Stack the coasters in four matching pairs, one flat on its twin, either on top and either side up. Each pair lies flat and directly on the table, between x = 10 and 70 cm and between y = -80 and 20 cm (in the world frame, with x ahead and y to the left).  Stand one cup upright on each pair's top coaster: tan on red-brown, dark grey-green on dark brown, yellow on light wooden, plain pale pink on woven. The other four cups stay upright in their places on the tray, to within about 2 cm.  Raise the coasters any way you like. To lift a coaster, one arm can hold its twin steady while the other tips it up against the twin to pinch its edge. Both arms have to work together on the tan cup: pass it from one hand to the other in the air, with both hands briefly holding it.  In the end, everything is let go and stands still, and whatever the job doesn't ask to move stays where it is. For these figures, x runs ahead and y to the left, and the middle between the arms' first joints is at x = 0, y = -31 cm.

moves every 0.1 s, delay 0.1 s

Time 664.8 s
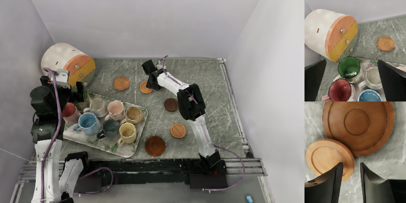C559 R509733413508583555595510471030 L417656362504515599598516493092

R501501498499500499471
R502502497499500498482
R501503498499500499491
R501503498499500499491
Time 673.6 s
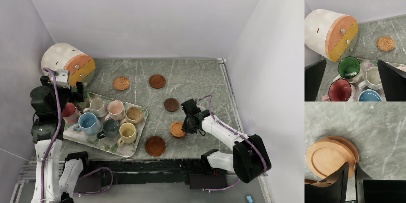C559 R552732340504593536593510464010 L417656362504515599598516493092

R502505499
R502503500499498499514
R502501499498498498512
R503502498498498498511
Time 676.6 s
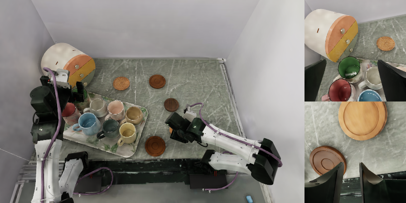C559 R533720324497590544594517471027 L417656362504515599598516493092

R480504485503513501500
R483505488503511501500
R486504491503510501500
R491502495503509501500
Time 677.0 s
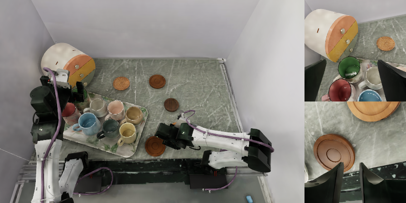C559 R526722318499590544592518465027 L417656362504515599598516493092

R495504498503507500500
R498506499503506500500
R499508500503505499500
R499509500504504500500
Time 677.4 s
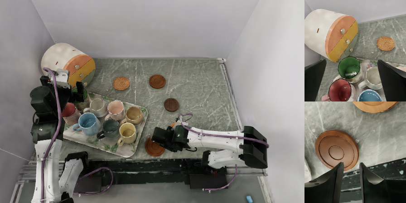C559 R524723317501590544591518462027 L417656362504515599598516493092

R499510500503503499500
R499510500504503500500
R501512501503503499500
R503510501503502499500
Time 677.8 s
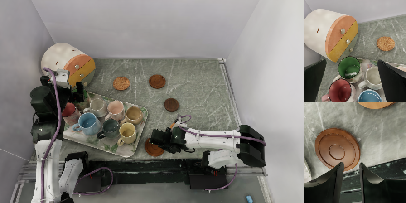C559 R522725316500590544590519461027 L417656362504515599598516493092

R506509502503502498500
R507508502503502498500
R508507501503502498500
R508507501503502497500
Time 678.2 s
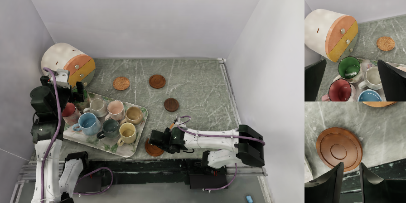C559 R521725316500590544590520460027 L417656362504515599598516493092

R508507501503502497500
R507506501502501497500
R505504502
R503502501
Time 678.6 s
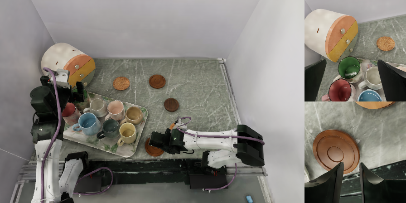C559 R523727316503589546590518460027 L417656362504515599598516493092

hold
hold
hold
hold
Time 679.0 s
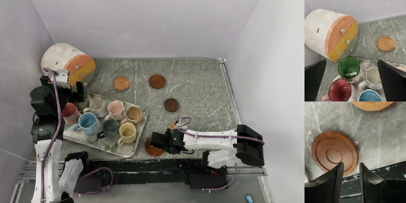C559 R523727316503588547590518460027 L417656362504515599598516493092

R499507499
R498512498
R498514497
R496513498
R495510499
